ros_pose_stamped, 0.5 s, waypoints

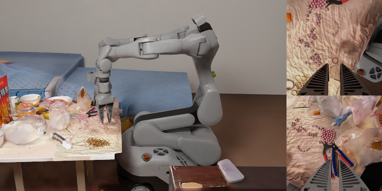R 468 -29 61, 22 14 -97, 52 -85 0, 20. L 381 220 56, 0 0 -100, -87 -50 0, 35. Base. Camera 188 1861 809, -1 -94 -34, -100 1 0
right_pose: {position: {x: 0.4678, y: -0.0286, z: 0.0612}, orientation: {x: -0.954, y: -0.269, z: -0.125, w: 0.038}}
right_gripper: {position: 0.0199}
left_pose: {position: {x: 0.3813, y: 0.2202, z: 0.0560}, orientation: {x: -0.865, y: 0.502, z: 0.001, w: 0.001}}
left_gripper: {position: 0.0353}
base: {forward: 0.0000, left: 0.0000, turn_left: 0.000}

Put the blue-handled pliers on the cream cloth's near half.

right_pose: {position: {x: 0.4739, y: -0.0207, z: 0.0352}, orientation: {x: -0.957, y: -0.273, z: -0.099, w: 0.031}}
right_gripper: {position: 0.0214}
left_pose: {position: {x: 0.3832, y: 0.2142, z: 0.0340}, orientation: {x: -0.865, y: 0.501, z: 0.003, w: -0.002}}
left_gripper: {position: 0.0365}
base: {forward: -0.0004, left: 0.0000, turn_left: 0.001}
